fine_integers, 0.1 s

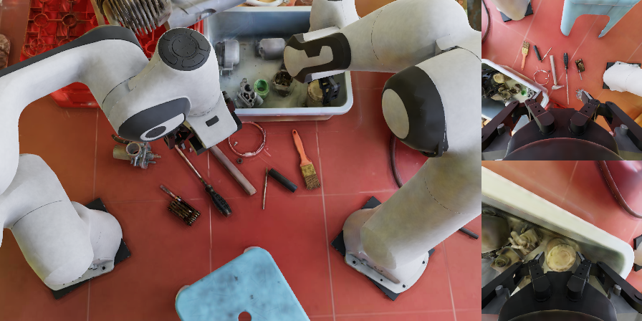R 380 -228 65, -22 -7 -97, -89 -41 22, 67. L 176 65 305, 0 -1 -100, -54 84 -1, 85. Camera -138 11 1185, 28 -3 -96, -1 -100 2
37972,-22840,6522,24879,-16006,-2158,6718,17574,6549,30513,8843,-30067,160,8493

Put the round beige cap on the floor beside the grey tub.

37955,-22822,6441,24885,-16017,-2146,2624,17574,6549,30513,8843,-30067,159,8493
